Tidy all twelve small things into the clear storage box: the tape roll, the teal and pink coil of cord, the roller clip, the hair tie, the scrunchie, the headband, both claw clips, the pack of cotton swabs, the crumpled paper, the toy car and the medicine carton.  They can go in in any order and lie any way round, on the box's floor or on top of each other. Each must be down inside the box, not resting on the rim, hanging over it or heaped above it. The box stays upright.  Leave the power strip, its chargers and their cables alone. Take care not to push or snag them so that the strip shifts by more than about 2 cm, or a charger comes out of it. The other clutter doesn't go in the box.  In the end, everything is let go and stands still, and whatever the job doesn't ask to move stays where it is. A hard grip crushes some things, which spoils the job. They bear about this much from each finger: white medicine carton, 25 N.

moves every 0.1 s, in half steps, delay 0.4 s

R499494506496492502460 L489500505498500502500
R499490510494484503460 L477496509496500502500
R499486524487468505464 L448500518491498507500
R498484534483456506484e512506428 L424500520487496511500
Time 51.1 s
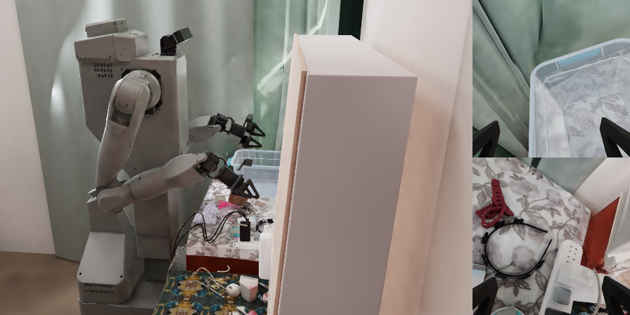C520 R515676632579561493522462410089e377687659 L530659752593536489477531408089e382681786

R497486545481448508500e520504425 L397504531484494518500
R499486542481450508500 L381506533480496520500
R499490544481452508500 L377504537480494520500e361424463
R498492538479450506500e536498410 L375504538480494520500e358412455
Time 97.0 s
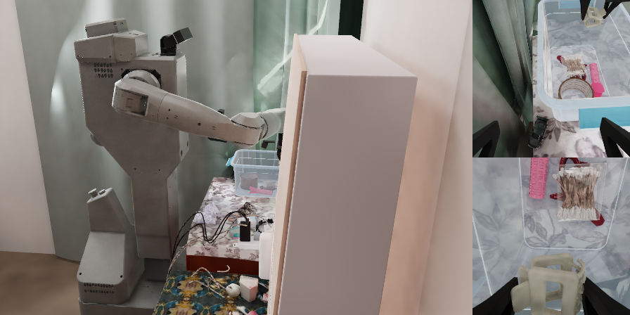C520 R554684727501600500514500599053e502618631 L489661766583553484481501402089e338658766

R489560507
R493530507
R501506510
R503496510502498498518e495510509
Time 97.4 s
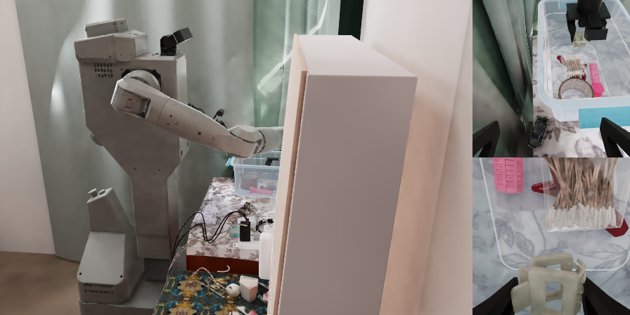C520 R557705728501600499516500599053e498630639 L489661766583553484481501402089e338658766

R501496510502498500518e495510507
R499496508502498500517
R496502504
R496500504
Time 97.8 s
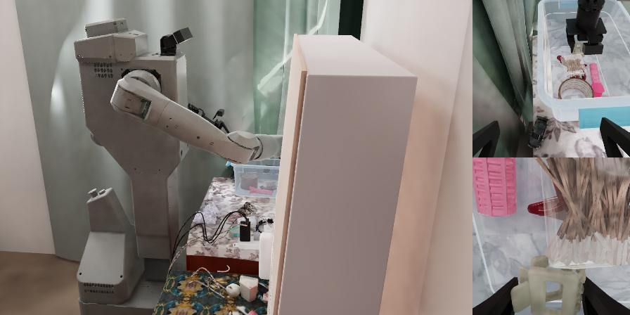C520 R556712729500600500516500599053e496636641 L489661766583553484481501402089e338658766

R498500504
R498500504
hold
hold
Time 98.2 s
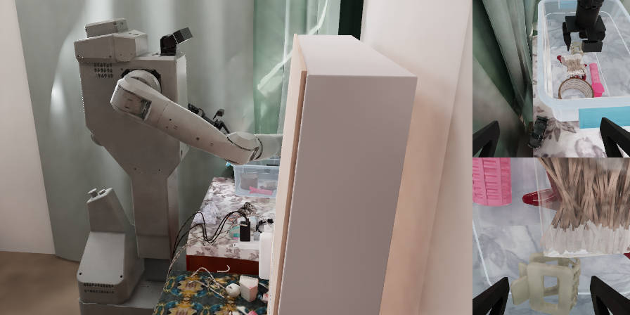C520 R556711729501600500516500599069e496636641 L489661766583553484481501402089e338658766

hold
hold
hold
R500472500
R500446500
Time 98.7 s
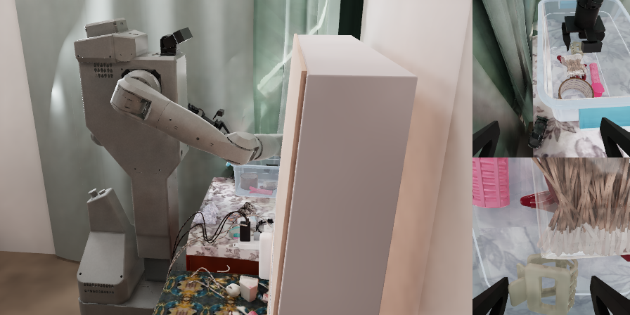C520 R556711730500600500515499599069e496636641 L489661766583553484481501402089e338658766

R502400498500508500500
R511360495500516498500
R513344472502524496500
R509352455502528496500
R500382422500528498468
R497408402498528500468
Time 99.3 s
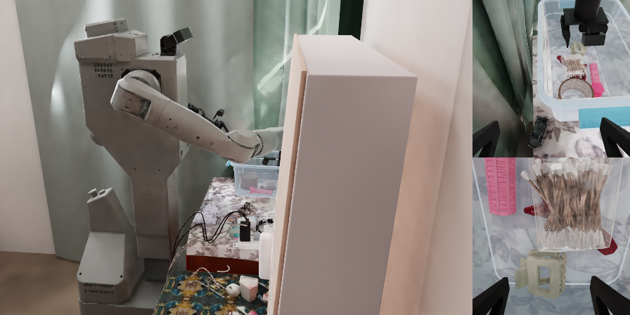C520 R553700731498600500517501599069e497633639 L489661766583553484481501402089e338658766

R493448384498526500481e492442388
R493472380500526500500e484442385
R496490372498526498500
R498496373500526496500
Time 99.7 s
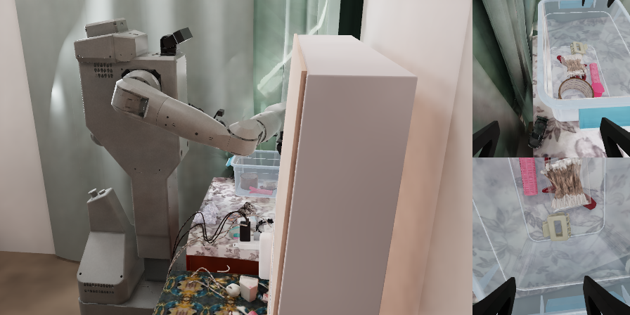C520 R553672723501600501534499594047e500623628 L489661766583553484481501402089e338658766

R490522374500526498500
R484540375500526500500e447490401
R484558369498528502500e441494404
R485558365498530500500
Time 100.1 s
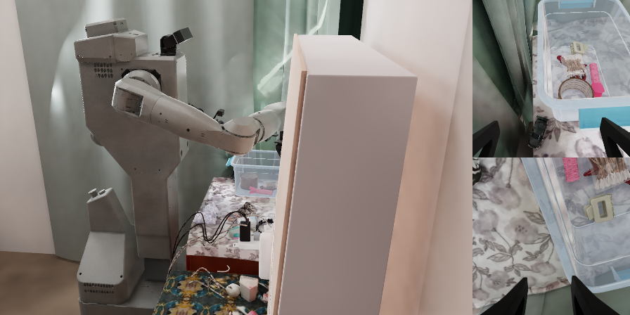C520 R551667699500600500551500586037e495616606 L489661766583553484481501402089e338658766

R490562370500532498500
R484578369500532500500
R481594377500530502500
R479602384498530502500
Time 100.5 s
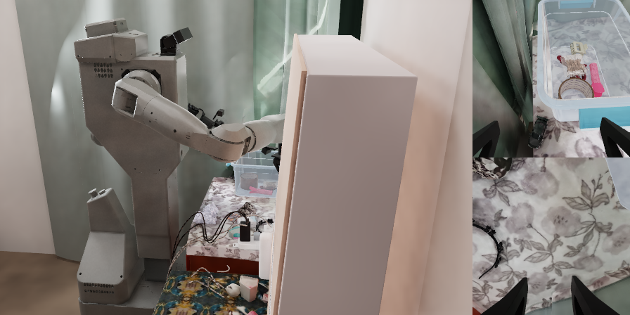C520 R547677679499600500563501577037e486616591 L489661766583553484481501402089e338658766

R485582421498524502500
R493564451498518502500
R498532484500508500500
R500508498
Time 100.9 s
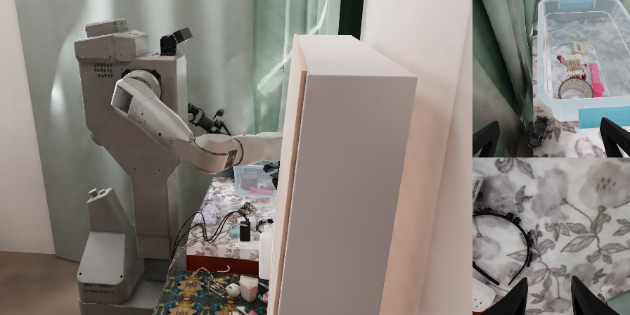C520 R545693654501600501579499561037e473620577 L489661766583553484481501402089e338658766

R504496502
R506494499
R506494499
R506494499
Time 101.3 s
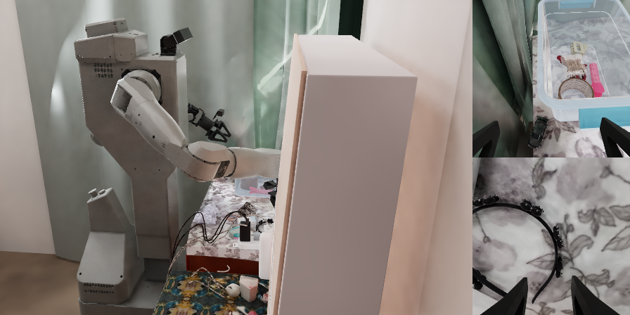C520 R543703646498600500584502554037e467623574 L489661766583553484481501402089e338658766

R504496500
hold
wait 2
R502514504
R507532507
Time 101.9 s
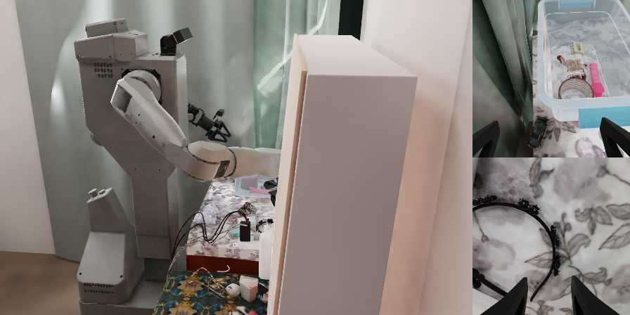C520 R543702647499600500584501554037e468623574 L489661766583553484481501402089e338658766

R503550510
R497564506
R488558503
R492542501e493530511
R496518502500498502463e493520507
R498508504500498502463
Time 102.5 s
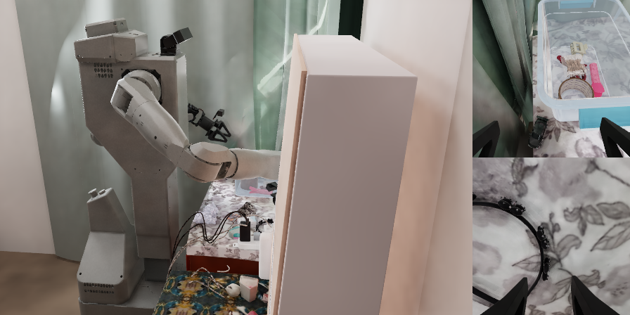C520 R546707648501600500584499554037e469625576 L489661766583553484481501402089e338658766

R494506501500500502477
R496504500500500500494
R496504500500500502495
R496504498
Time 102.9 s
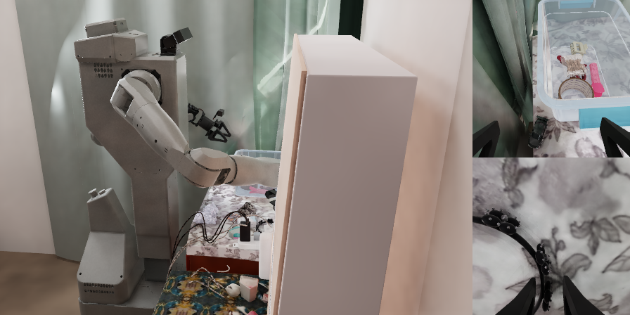C520 R545713648501600500584499554015e468630578 L489661766583553484481501402089e338658766

hold
R498484500
R500466500
R500452500
R504438502
R505456493
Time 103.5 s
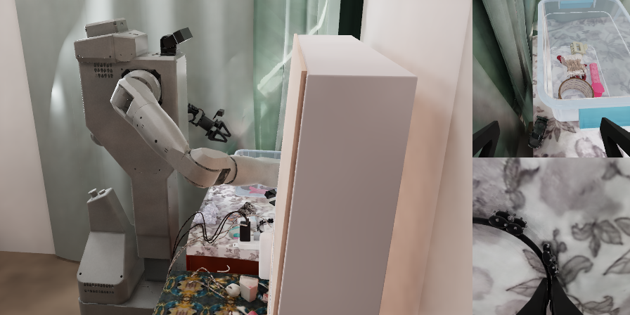C520 R545714648500600500584500554004e468629578 L489661766583553484481501402089e338658766

R503482494
hold
R496504498
R496502498
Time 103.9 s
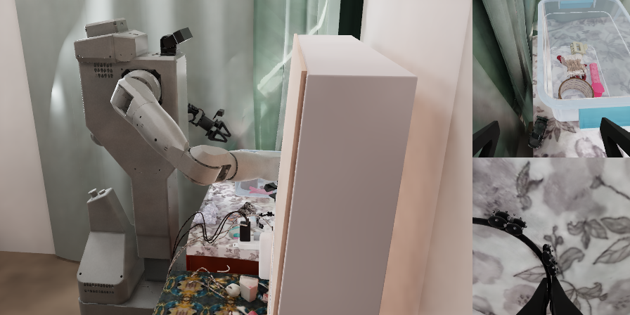C520 R545705650500600500583500556004e468627577 L489661766583553484481501402089e338658766

R496502498
R496502498
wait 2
R499482508500490498496
R498462520502482496496
R494434559503464494496
R498412589505452489496
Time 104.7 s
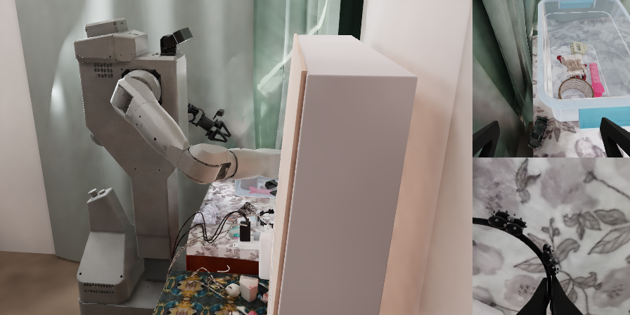C520 R545704649500600500583499555004e468626576 L489661766583553484481501402089e338658766

R496404615507444487496
R492410630509440487496e545490539
R489418638509440489496e550496551
R487424638507442489496
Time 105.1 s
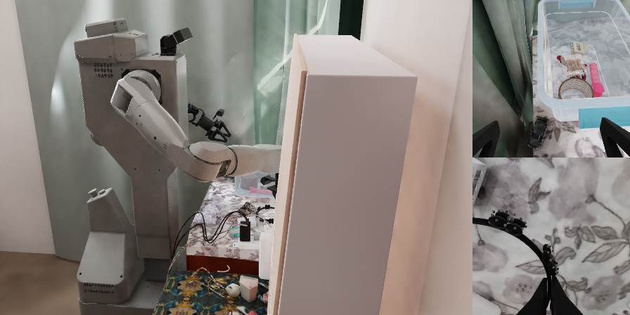C520 R543697654501600501574498567004e470624576 L489661766583553484481501402089e338658766

R483432639505440489496
R487428640507440487496
R487432642509440487496
R485438640507442489496
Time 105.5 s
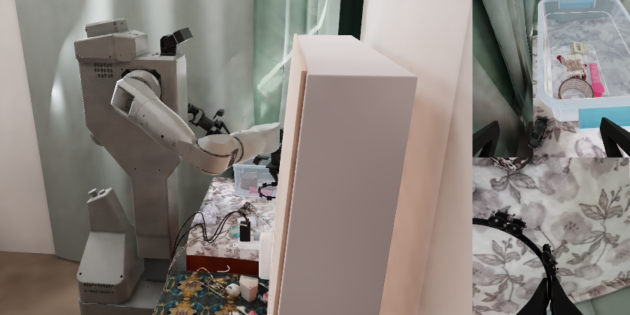C520 R541681677506599508542490590004e478621583 L489661766583553484481501402089e338658766

R483448643507444489496
R485452644507444489496e549502599
R485468640507446489496e541510602
R481482639507448491496
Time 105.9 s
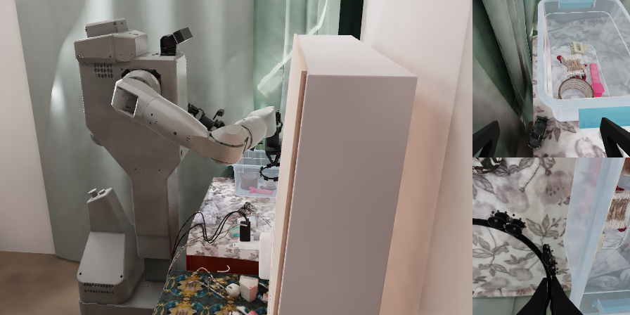C520 R538669702508599515502485599004e489618596 L489661766583553484481501402089e338658766

R479534621507446491496
R483570602507444491496
R484618556502468498496e493550545
R488646517498492502496e484550520
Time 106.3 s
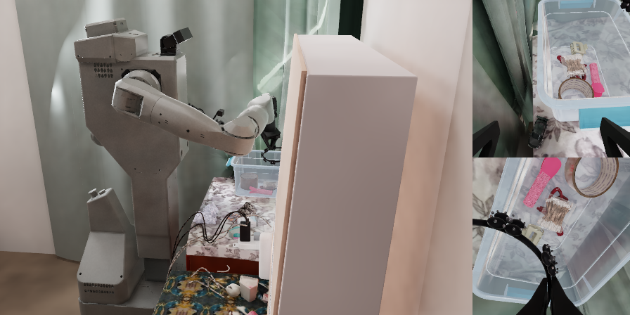C520 R536661728508597522464482592004e497618613 L489661766583553484481501402089e338658766

R502630498
R506604499
R496576504e493518509
R494554505e503498506
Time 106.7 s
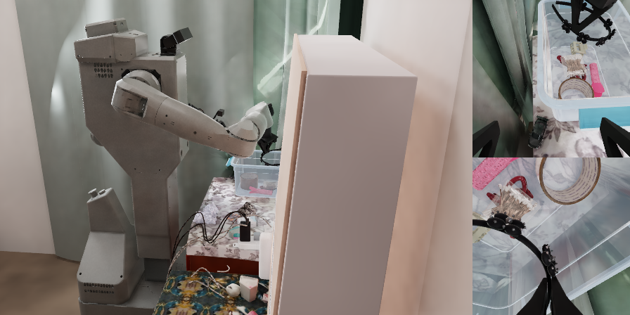C520 R531681745505596527438482576004e498626626 L489661766583553484481501402089e338658766

R503518508
R509494511
R503494508502498498521
R501496508502498500521
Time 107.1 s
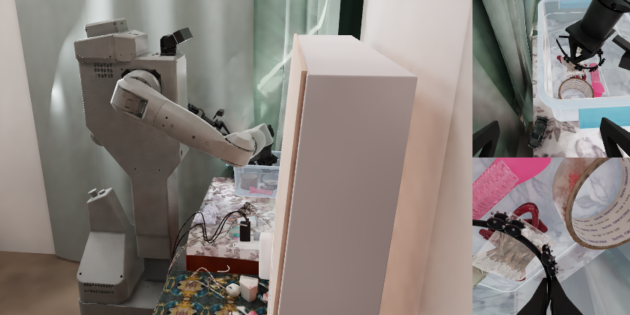C520 R532699743504596526440482578004e495633626 L489661766583553484481501402089e338658766

R501496506502498500517
R501496506
R499496506
R498496504
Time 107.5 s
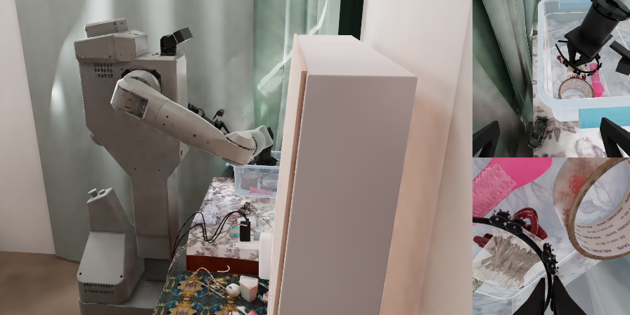C520 R532700743505596526439482577014e496632627 L489661766583553484481501402089e338658766

R500498504
R500498502
hold
hold
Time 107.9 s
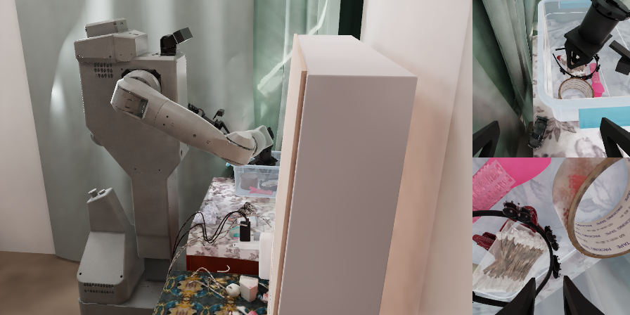C520 R532700744505596527439482577023e496632627 L489661766583553484481501402089e338658766

hold
R502476498498510502500
R502452496498520502500
R496406484498536504500
R493378469499548506500
R485382435499552506540
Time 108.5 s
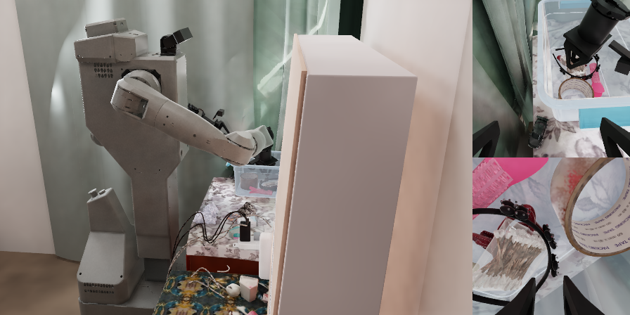C520 R532699744505596527440481578023e496631627 L489661766583553484481501402089e338658766

R486400405497554506540
R477438384495552509540e470492407
R471464380495548509529e459502404
R463492383497546508518
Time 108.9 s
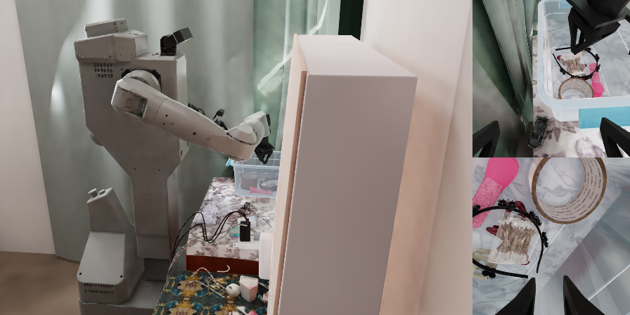C520 R530677741509597525467479592037e497626621 L489661766583553484481501402089e338658766

R461502383497544508507
R465508383497544508500
R467514383497544508500
R465524383497544510500
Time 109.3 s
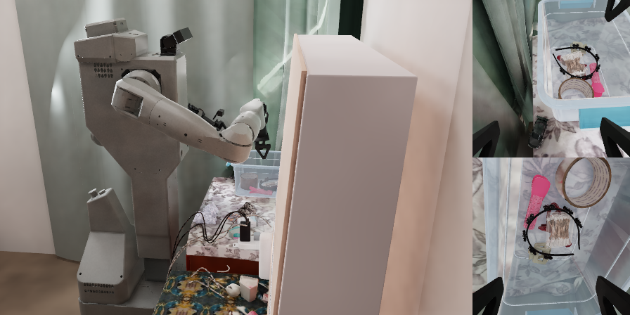C520 R525667720512598519502481598084e492623605 L489661766583553484481501402089e338658766

R463530383495546511500e430492411
R463536383495546509500e426488413
R463536385497546508500
R465538385497546508500
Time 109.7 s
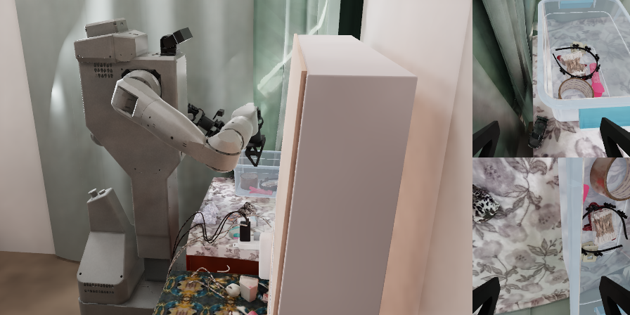C520 R519668699512598514532483593085e481623588 L489661766583553484481501402089e338658766

R463548383497548510500
R461554385497548510500
R459556384497550510500
R459562380495552511500
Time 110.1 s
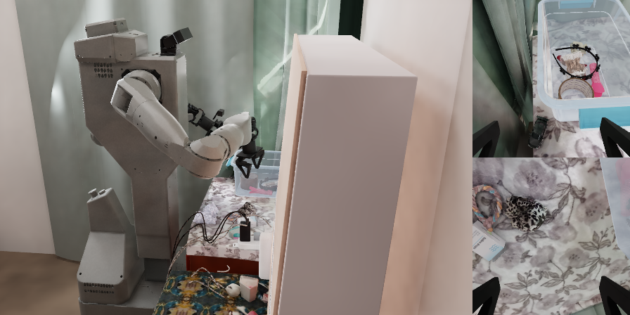C520 R513674677510599508561487578085e466622573 L489661766583553484481501402089e338658766

R459568378495554511500
R457576382497554510500
R458582388497554510500
R467572417495542511500e432512481
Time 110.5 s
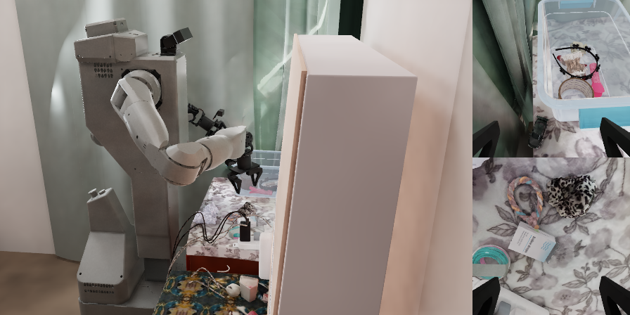C520 R507683659507600504582491557085e451621562 L489661766583553484481501402089e338658766

R474560448497528508500e457520495
R484536482501512506500
R484520498501504506500
R494504499
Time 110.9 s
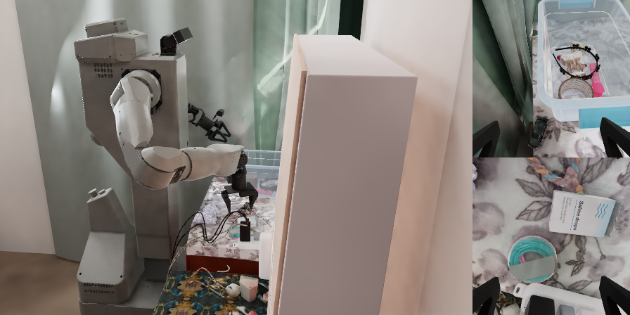C520 R501696638503600501597497525085e435620554 L489661766583553484481501402089e338658766

hold
hold
R496516502
R496532502
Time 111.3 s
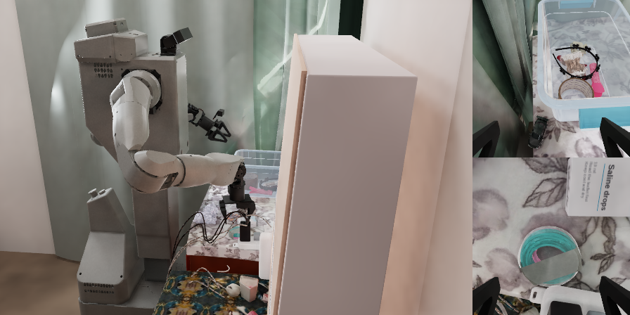C520 R498703633500600500599500516085e430623554 L489661766583553484481501402089e338658766

R496550504
R492564503
R492552503
R494536501
R498516500500498500460
R498506500500498500460e492510503
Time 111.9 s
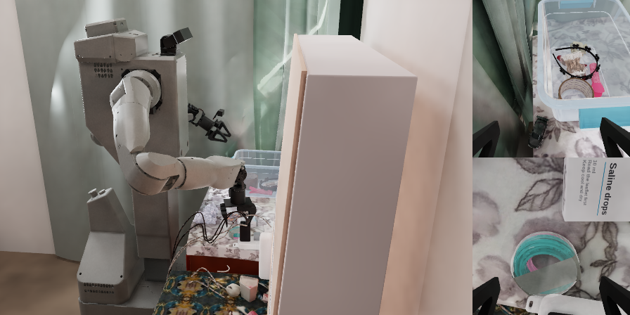C520 R499708633501600500599499515085e430625554 L489661766583553484481501402089e338658766

R498502500500500500460e492510503
R494506501500500500460
R490508501500500502460
R494504501500500502460
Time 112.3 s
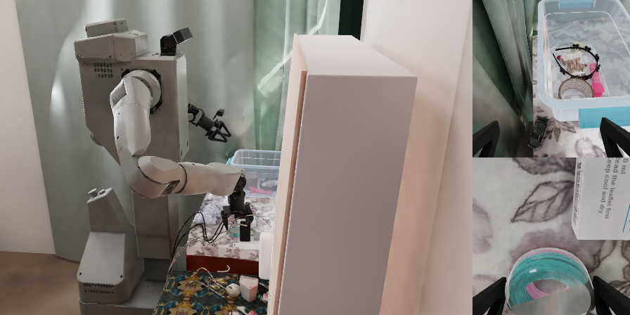C520 R499714633500600500599500515064e430627556 L489661766583553484481501402089e338658766

R498484500
R500468502
R500450500
R508438499
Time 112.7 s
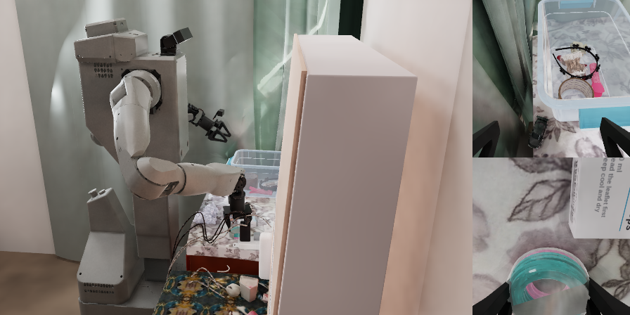C520 R499714633501600500599499515057e429628556 L489661766583553484481501402089e338658766

R507458491
R503484492
R500498496
hold
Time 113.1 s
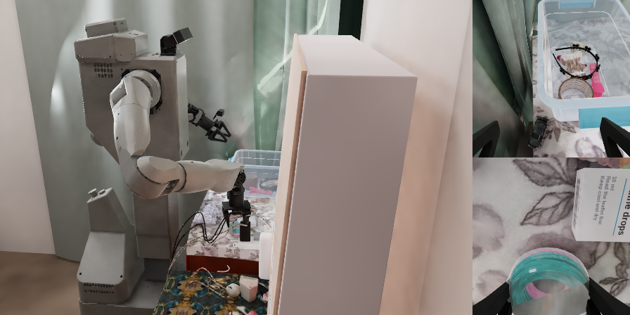C520 R498707635499600501599501517057e430627555 L489661766583553484481501402089e338658766

R498502496
hold
hold
hold
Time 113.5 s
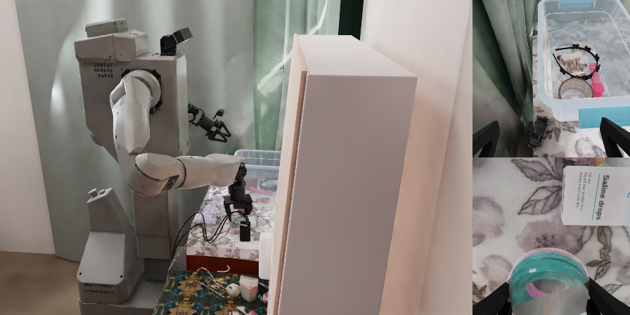C520 R499704635501600501599499517057e430625554 L489661766583553484481501402089e338658766

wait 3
R506484515500496498490
R511468529500492498490
R525446562500486500490
R542428590502482498490
R552422613503478494490
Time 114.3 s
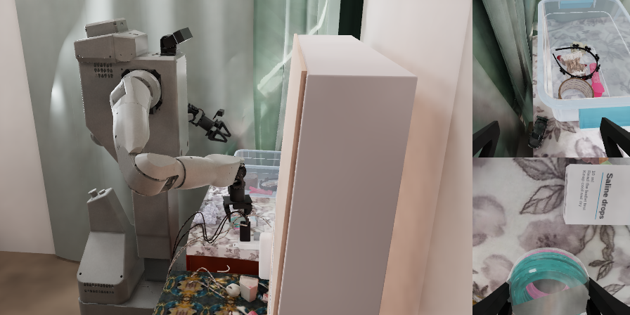C520 R499704634500600501599500516057e431625555 L489661766583553484481501402089e338658766

R549426615502478496490e601524557
R544432610502478496490e601518561
R544436610502478496490
R543440604502480498490
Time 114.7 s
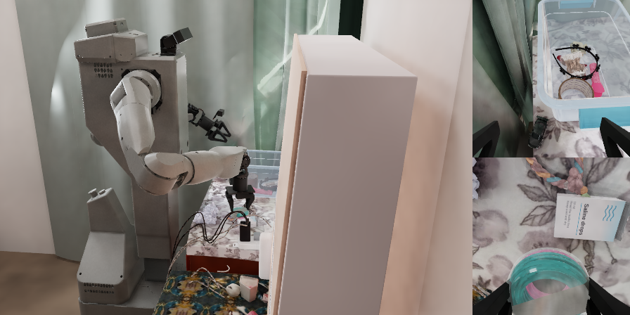C520 R502695644498600499597502524057e439626558 L489661766583553484481501402089e338658766

R547440603502480496490
R543444604502480498490e602470571
R541446604502480498490e602458573
R543444604500480498490e599454578
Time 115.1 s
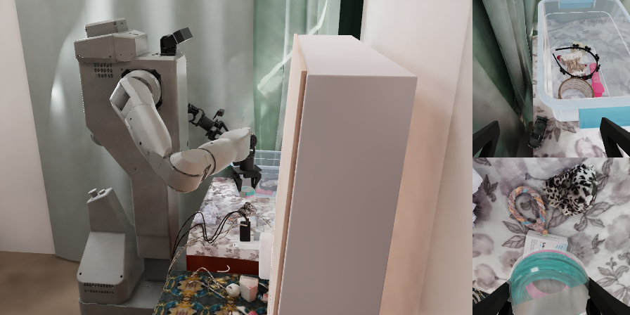C520 R509683664499600500593501537057e457628569 L489661766583553484481501402089e338658766

R550442607499480494490
R542450608502480496490
R535460605502482498490e576456586
R533470603500482500490e572448589
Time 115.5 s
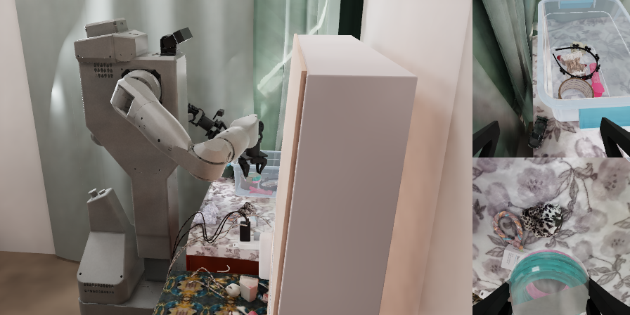C520 R516675681498600500588502547057e475625582 L489661766583553484481501402089e338658766

R543464604500480498490
R550464611501480494490
R538482609502482496490e551460599
R532506605500482500490e543466598
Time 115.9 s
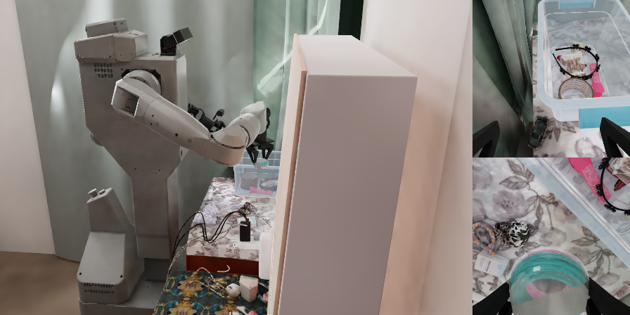C520 R523668702497600499581503558057e491618600 L489661766583553484481501402089e338658766

R533516599498482500490
R536546595502480496490
R525586584500478498490
R507624549498482500490
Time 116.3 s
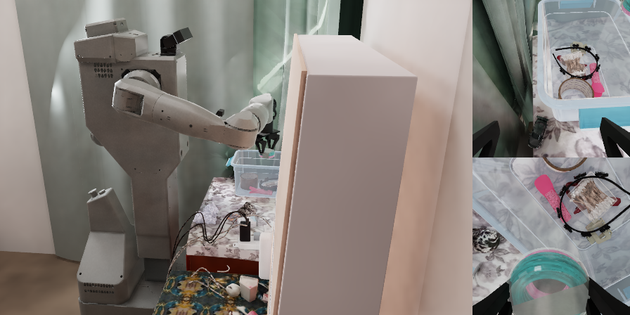C520 R531664719499600500575501566057e500613616 L489661766583553484481501402089e338658766

R497642525498488502490
R489624511500494502490
R498606500
R500572502e473564513
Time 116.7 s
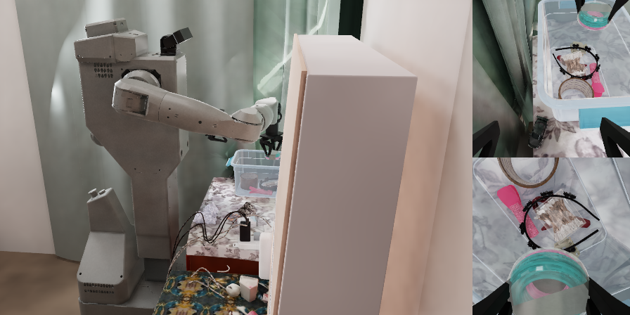C520 R539675735501600500566499575057e503615632 L489661766583553484481501402089e338658766

R500546504e475556511
R497526506
R490520505
R497502506500498500526
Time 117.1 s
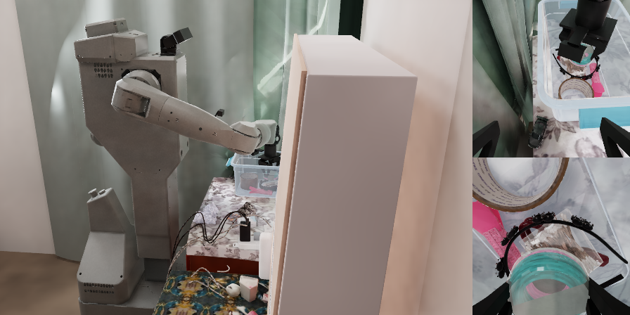C520 R538700736501600499563500578056e499628637 L489661766583553484481501402089e338658766

R501494508502498500526
R501496508502498500523e496508504
R502496504500498500505
R500498504
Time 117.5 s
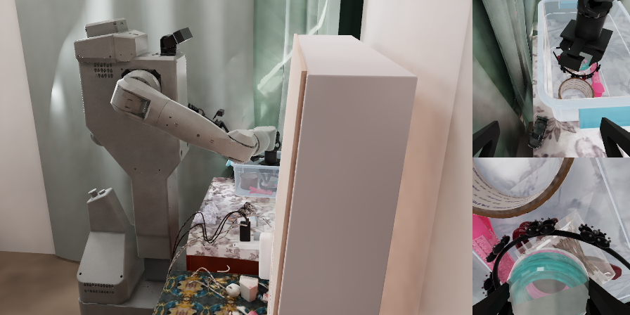C520 R537705736500600499563501577057e497633637 L489661766583553484481501402089e338658766

R496502502
hold
hold
hold
